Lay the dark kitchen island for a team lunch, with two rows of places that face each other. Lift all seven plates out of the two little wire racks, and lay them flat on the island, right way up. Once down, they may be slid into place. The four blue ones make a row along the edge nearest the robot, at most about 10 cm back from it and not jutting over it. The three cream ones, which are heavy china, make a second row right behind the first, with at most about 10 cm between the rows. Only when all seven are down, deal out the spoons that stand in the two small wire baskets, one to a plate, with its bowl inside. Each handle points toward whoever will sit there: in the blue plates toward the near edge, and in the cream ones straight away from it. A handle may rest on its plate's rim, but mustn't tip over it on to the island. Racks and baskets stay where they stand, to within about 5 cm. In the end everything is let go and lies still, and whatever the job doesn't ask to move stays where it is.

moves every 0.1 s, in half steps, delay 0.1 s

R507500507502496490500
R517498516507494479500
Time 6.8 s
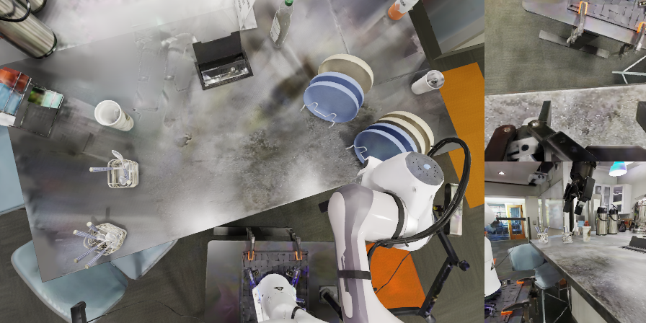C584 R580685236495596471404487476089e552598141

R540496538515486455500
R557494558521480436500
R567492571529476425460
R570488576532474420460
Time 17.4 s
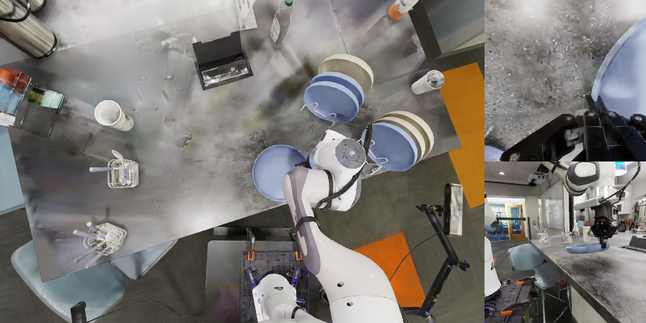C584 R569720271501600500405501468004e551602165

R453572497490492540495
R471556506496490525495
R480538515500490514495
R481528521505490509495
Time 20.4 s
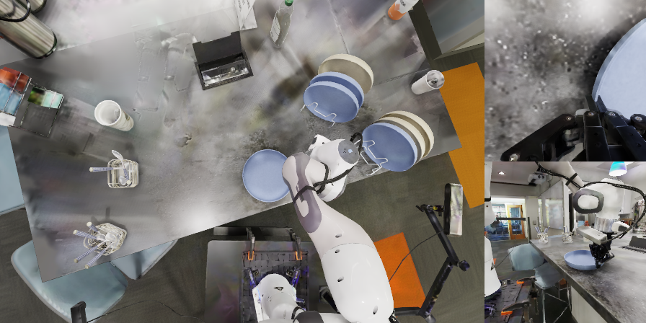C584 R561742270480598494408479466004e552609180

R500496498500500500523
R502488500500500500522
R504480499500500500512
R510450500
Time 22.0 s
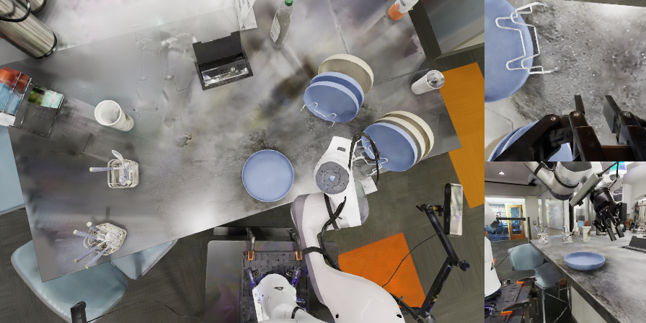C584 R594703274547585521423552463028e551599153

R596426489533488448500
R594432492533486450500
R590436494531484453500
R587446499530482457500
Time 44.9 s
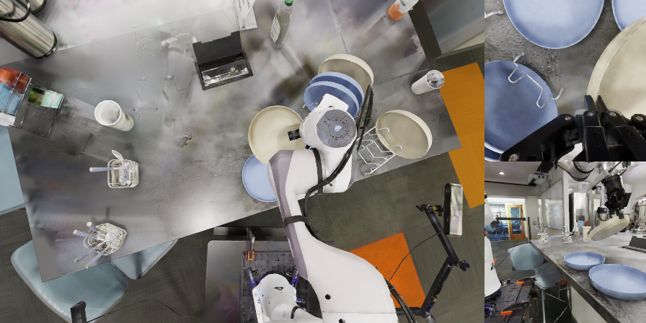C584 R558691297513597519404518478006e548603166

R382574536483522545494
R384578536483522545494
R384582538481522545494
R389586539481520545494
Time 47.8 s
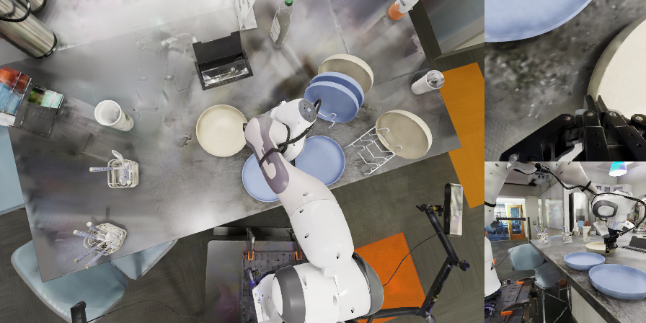C584 R516740305459591500409459500006e547624199

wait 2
R500498498500500500522
R502498498500500500522
R504490497500500500521
R511488492498500498511
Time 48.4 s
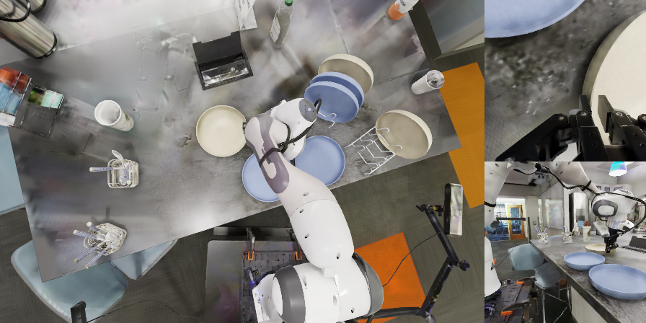C584 R515739306458591501409458500021e547624199

R523466488
R534442485
R567416476500494484500
R596398465505490467500
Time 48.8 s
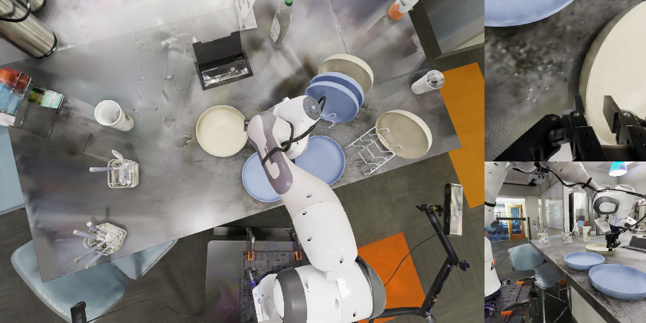C584 R517734308458591503409458500028e548622197

R628396452508484448500
R647402439509484438500
R655414428510484434500
R658424421510486432500
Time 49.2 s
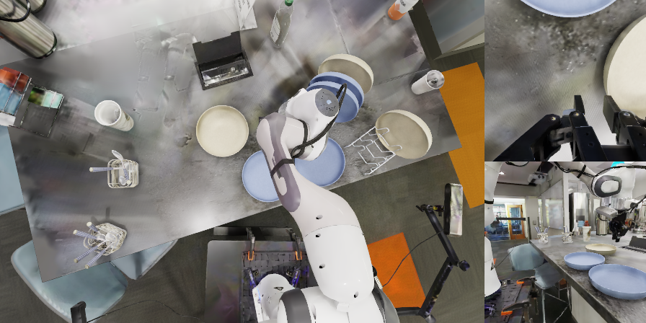C584 R535717308478597509403479490028e548614189

R660432423512486433500
R661436427516486433500
R662440433516484435500
R660442433519484436500
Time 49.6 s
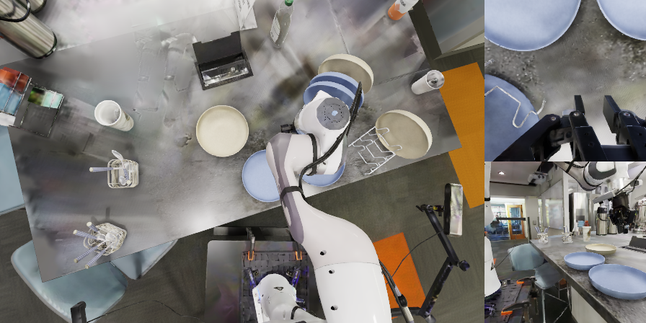C584 R560704302510598515402513482028e548607177

R658444435519482440500
R656446438518482443500
R654450438518482445500
R653452442518482445500
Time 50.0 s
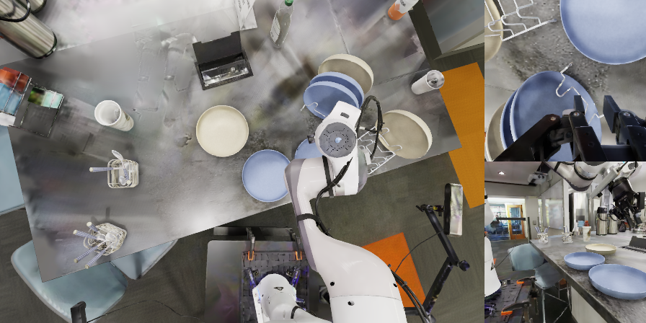C584 R585694297538589526413544477028e550602166

R652456447516480447500
R648458449515480451500
R647464453513480453500
R645468458513480455500
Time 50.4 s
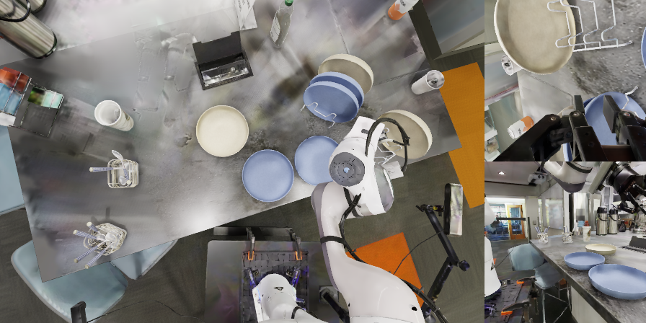C584 R611684292559572537432569475028e553601159

R642476464510480460500
R639482471508480462500
R623496485505482469500
R611506501504484473500
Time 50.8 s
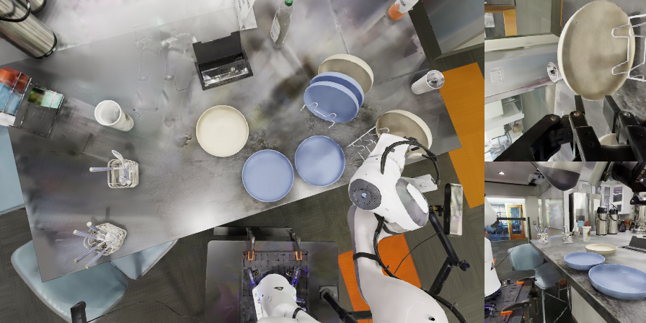C584 R636678286570555546451583475028e557600157

R577518517501486482500
R549528527500488488500
R520528527499490494500
R504526524498492498500
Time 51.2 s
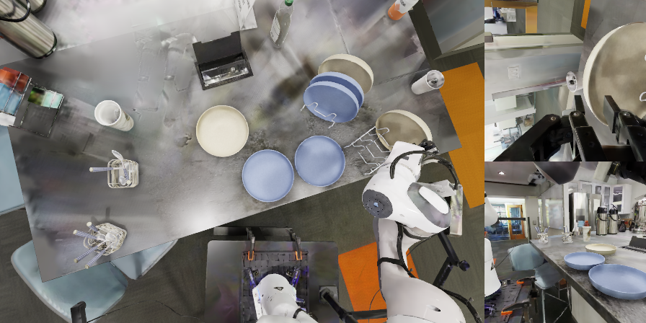C584 R649677285574546549461589475028e560602160

R498522516498492500500
R496518511498492500500
R495518507498492500500
R495518507498492500500
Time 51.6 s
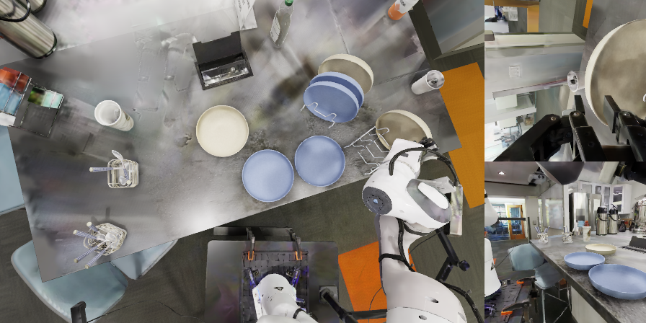C584 R649677287574546550462589475028e560602162

R497518505
R500512502
R500506502
hold
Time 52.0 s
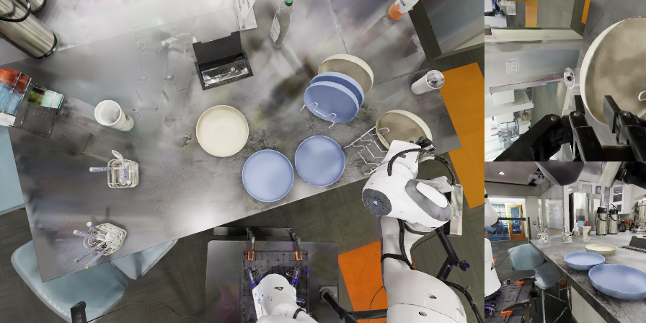C584 R649680288572547551462588473028e561603163

hold
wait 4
R505506507
R512510514
R531524532
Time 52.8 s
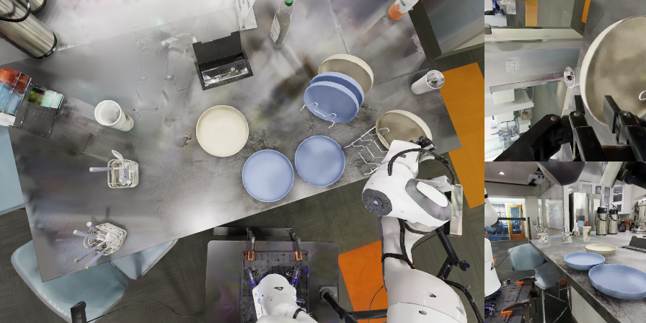C584 R649680288572546552462589473028e561603164

R548536547500502502500
R561546557
R568552562
R568548558
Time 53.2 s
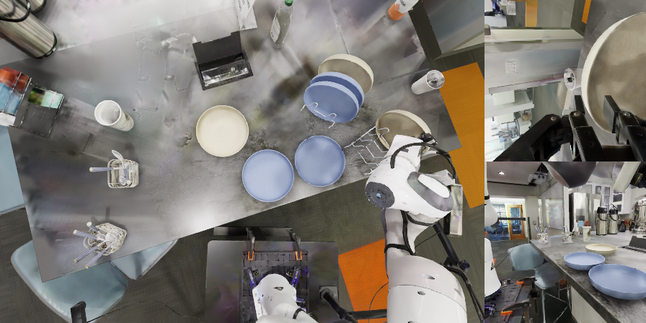C584 R654684293572546551462589473028e563606171

R562542551
R553530541
R541520530
R532512521
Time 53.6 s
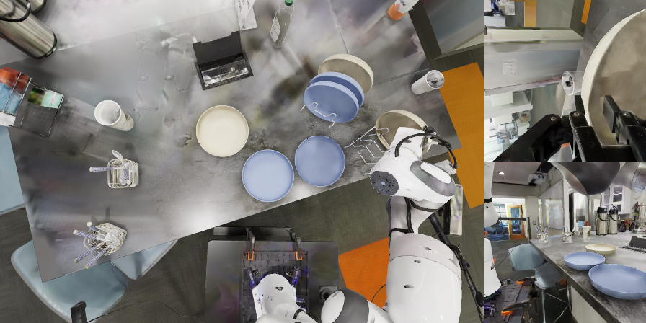C584 R662690299572547551462588472028e567612181

R524506514
R518504509
R513502504
R510502502
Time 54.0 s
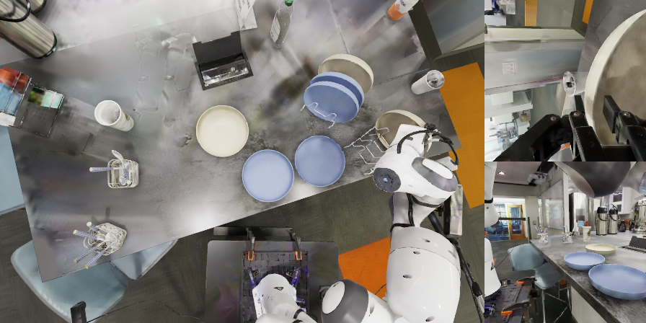C584 R664691302572546551463589472028e568614183

R510502500
R510502500
R508502499
R504502501500502502472
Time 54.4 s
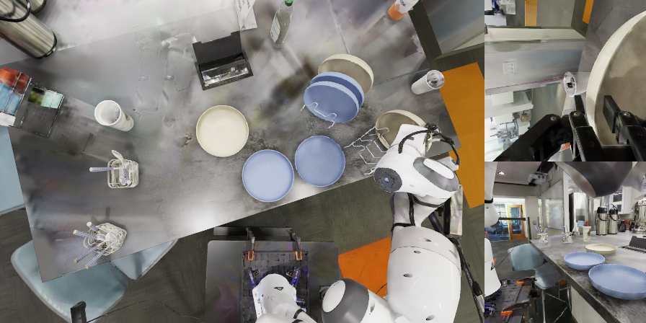C584 R665691302572546551463589473028e569614184

R500502502500500502472
R498502502500500500475
R498500502498498500486
R498496500498500498493
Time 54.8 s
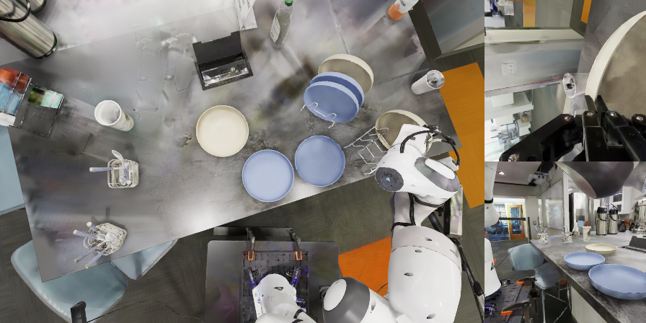C584 R665692302572547551461588474006e569615184

R498496500498500498493
R498498498500500498493
hold
hold
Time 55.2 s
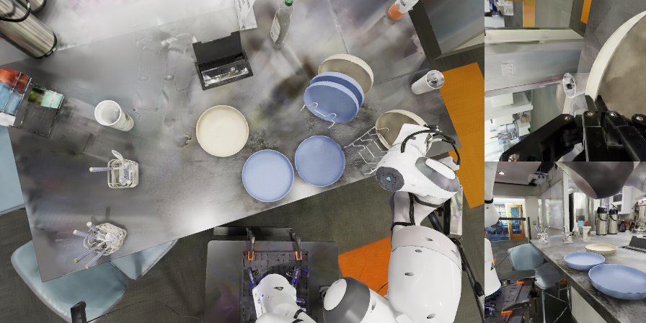C584 R665691302572547551461588473006e569615184

hold
hold
hold
hold
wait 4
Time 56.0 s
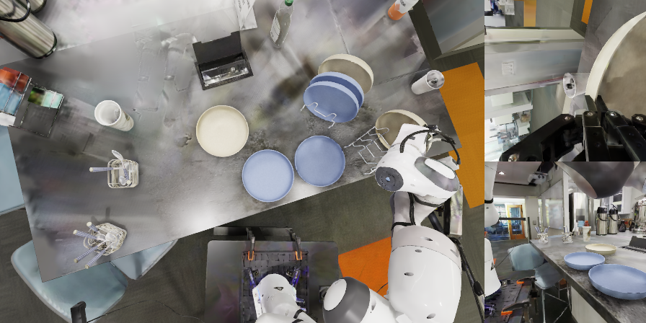C584 R665691302572547551462588473006e569615184

hold
hold
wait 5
R500494500502500498494
R500490500505500493494
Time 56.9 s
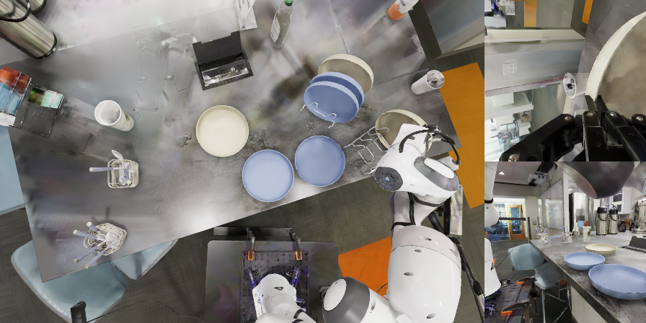C584 R665691302572546551462589473006e569615184

R502466502507500491494
R505440503508500489494
R507414503507500491494
R509394503505500491494
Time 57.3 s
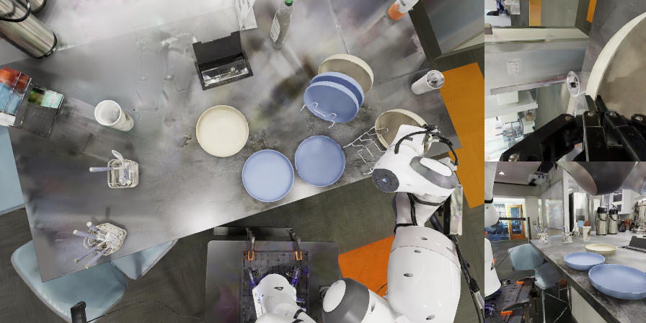C584 R665690302573544553464590475006e569614183

R510382500503502491494
R512380498501502494494
R512380496
R512382496
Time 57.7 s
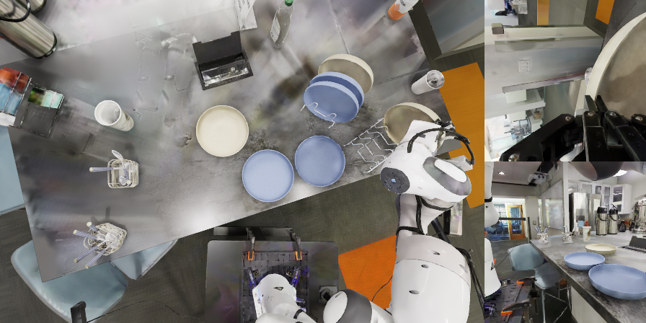C584 R665676303574540554466591478006e567611179

R502388490496502501494
R493392483495506505494
R452418465494512515494
R413442447491516524494
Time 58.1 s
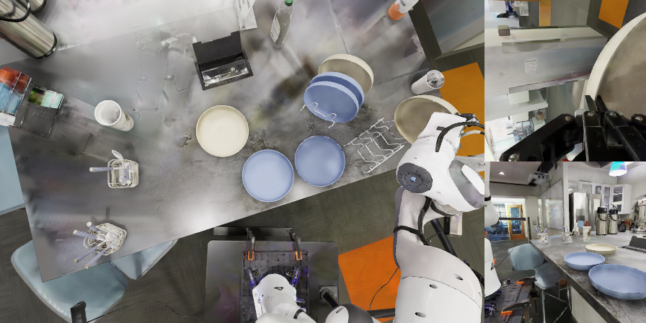C584 R664660303574541552464591480006e565608174

R373478436491518534494
R348502430492520540494
R336526432493522546494
R336540436495524549494
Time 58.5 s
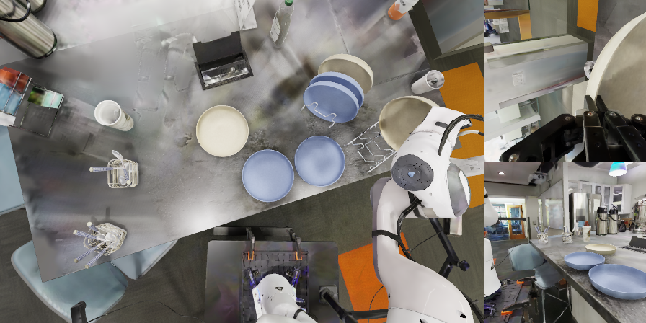C584 R646657298572554544447583484006e559603163

R342554447496524553494
R350560456500526555494
R358566469503528556494
R363570480507530558494
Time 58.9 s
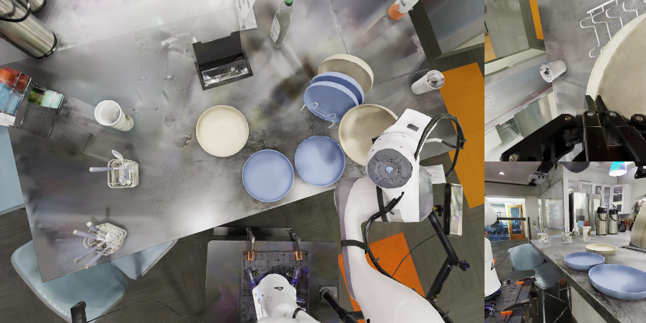C584 R621666291560572535426567491006e553600155

R369572490509532557494
R374574497511534559494
R381576504513538561494
R384576510515540560494
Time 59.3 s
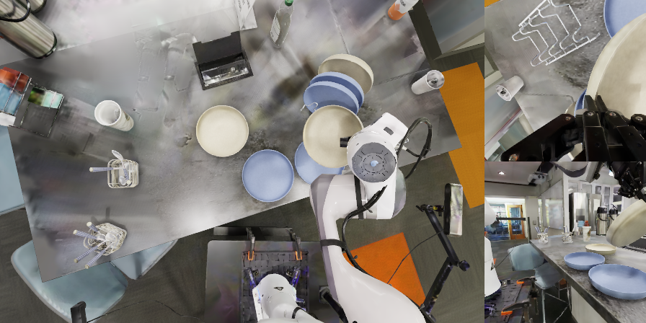C584 R599678289543586529410543506006e552600155

R392578519517542560494
R397580528519544560494
R405580539523546557494
R412580544525548557494
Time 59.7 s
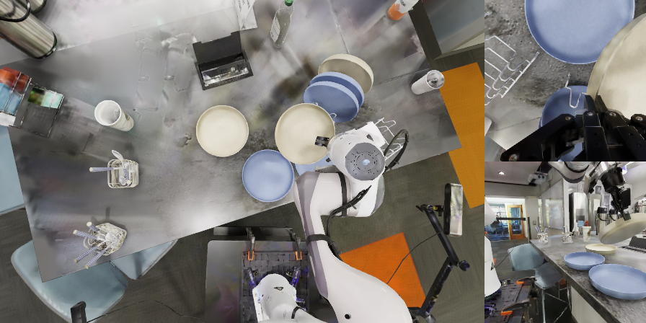C584 R581691288522594527405514528006e551600156

R418580547525552555494
R424578546522556553494
R432574547520560552494
R439572550520564552494
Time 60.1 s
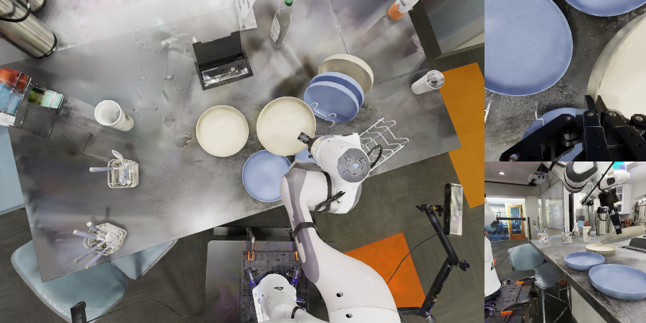C584 R566705291504595532415487551006e550601161

R449568550515566548494
R457568551511568547494
R469568549507568545494
R477568548503568544494
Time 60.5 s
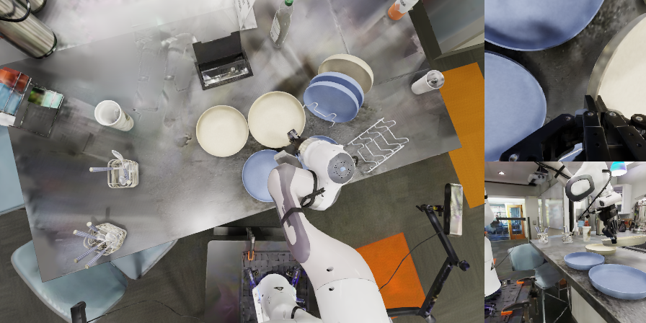C584 R556717294492593535440467573006e549603168

R494570543503552532494
R506570542505536519494
R517562542507522509494
R521554543509514505494
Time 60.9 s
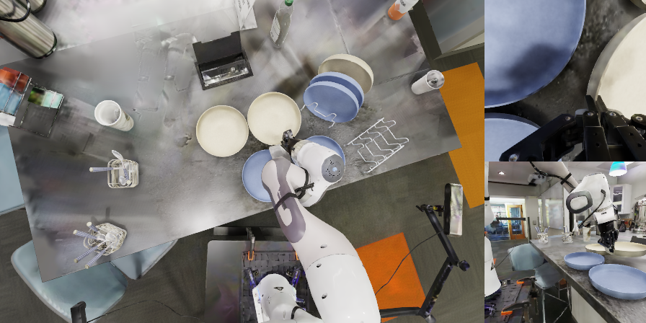C584 R551730294486593535464462585006e548606176

R525544543508510501494
R529534542510506500494
R531522542510504500494
R529514542510504500494
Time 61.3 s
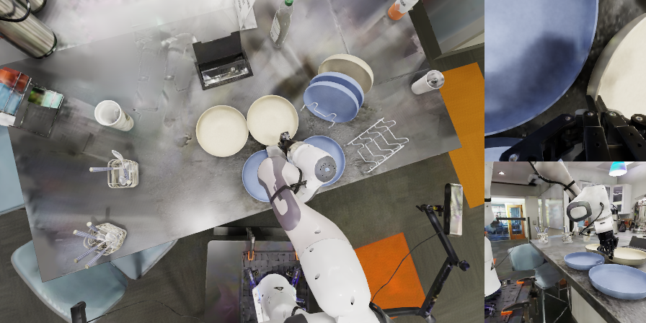C584 R550738294486593535468462587006e548609181

R528504540510504498494
R528496540510504498494
R526492539510504498494
R526490539510504498494
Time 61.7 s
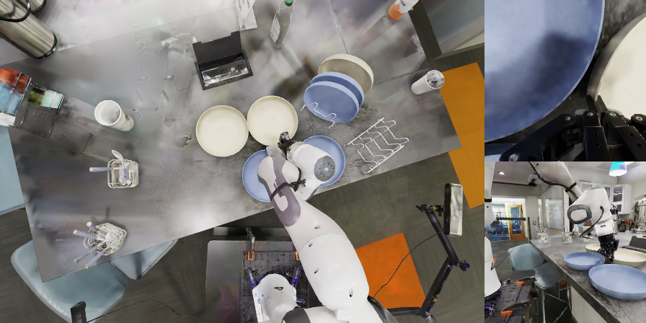C584 R551740295485593535468462587006e548610183

R528492538510504498494
R528492536510504498494
R525494531508502499494
R519498521
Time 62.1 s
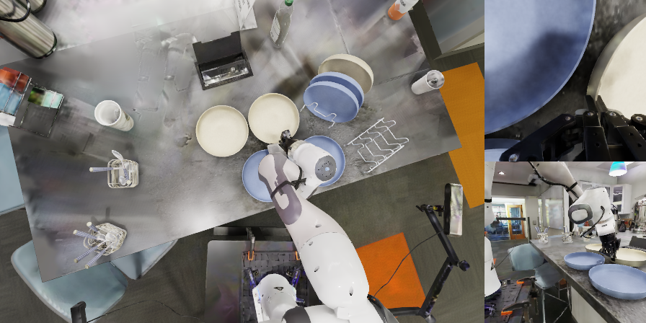C584 R552739297486592537468460586006e549611184

R510500513
R503502506
hold
R497500496
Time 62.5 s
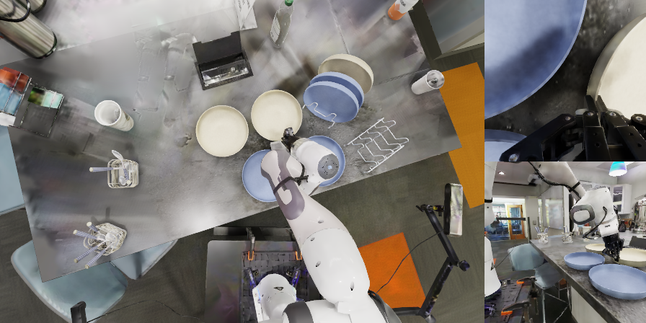C584 R554739300486591539469459586006e549612185

R497498496
R497498496
R497498496
R497498496
R497498496
R497498496
R497498496
R497498496
R497498496
R499498496
R499496496500502500522
R499496496500502500522
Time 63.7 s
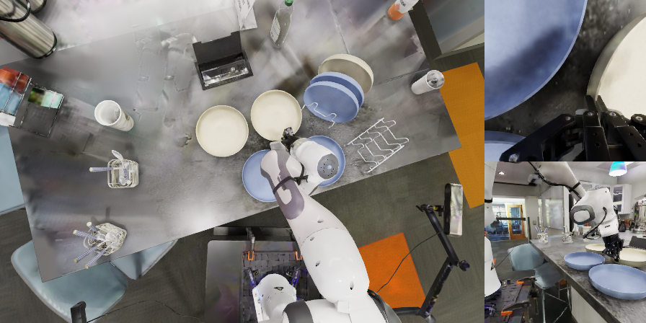C584 R554739300486591539468459585006e549612185

R501490492500500500521
R500490484498500500511
R506474471
R508458458
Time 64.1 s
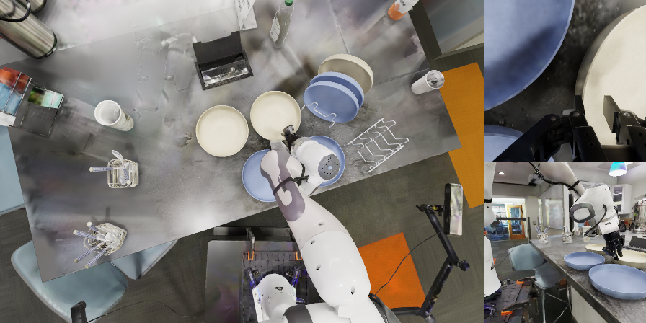C584 R554736301487590541469457584028e549611183

R517436451494486489500
R524422444494470477500
R528420447492458463500
R531426451489450455500
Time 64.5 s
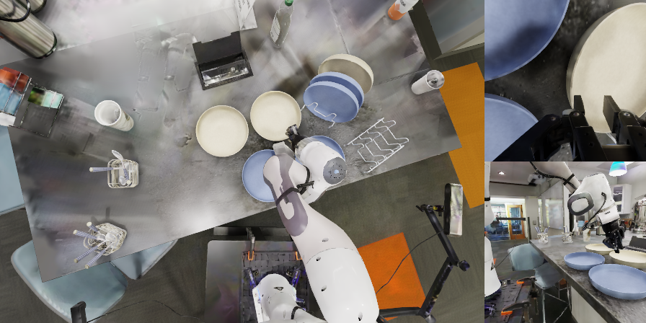C584 R557724300490590543458457580028e549607176

R534438456486448448500
R537446462483448444500
R540454470482448438500
R543456477482448436500
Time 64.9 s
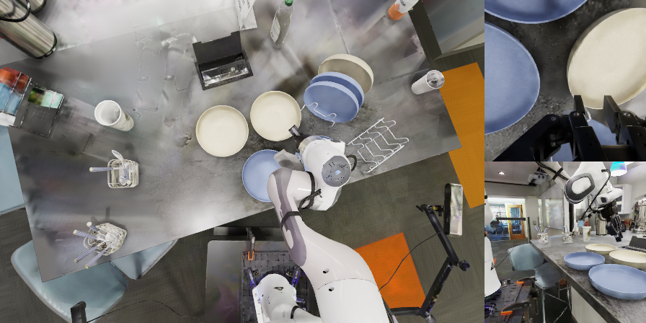C584 R560711297503591542428473564028e549603166

R549456487484450432500
R552456496485450429500
R555456502485452427500
R558458507487452425500
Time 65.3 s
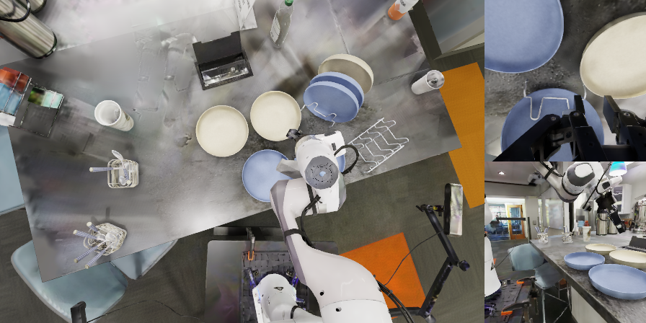C584 R564702297521588542408502540028e549601161

R560458511486452423500
R561458515488452421500
R562458519490452421500
R562460523490450421500
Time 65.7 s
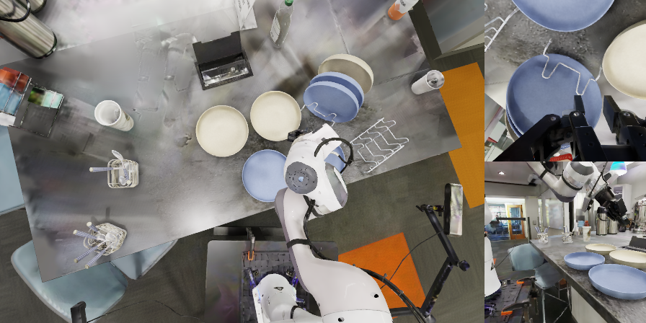C584 R568694299538578549408536514028e549600159

R561462527492452420500
R561462529492452422500
R562464533494452424500
R561466539497452426500
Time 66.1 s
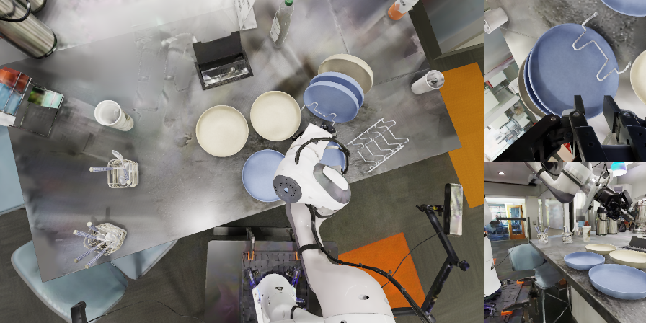C584 R573688302550563560426567491028e549600159

R557472544497452430500
R554480548500454433500
R548492551499458443500
R543504554499462452500
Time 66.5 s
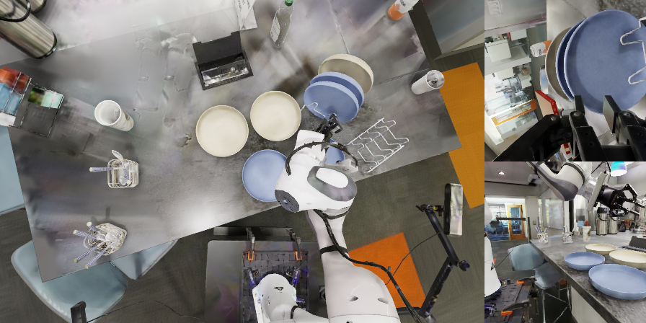C584 R579681306553544572459588476028e550600159

R536514551499470464500
R531520546498478474500
R526522537498486484500
R521522529499492492500
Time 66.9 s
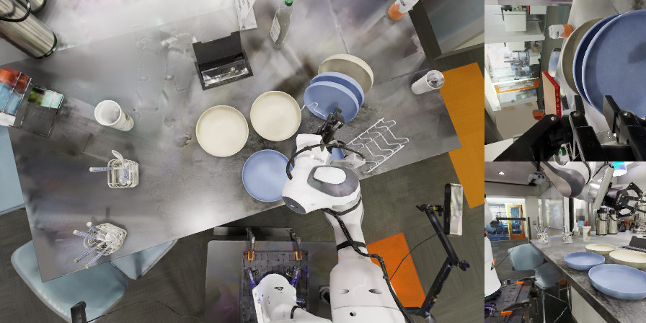C584 R582680310550535580479594472028e550601162

R518520524499494496500
R519520519
R519520517
R519520517
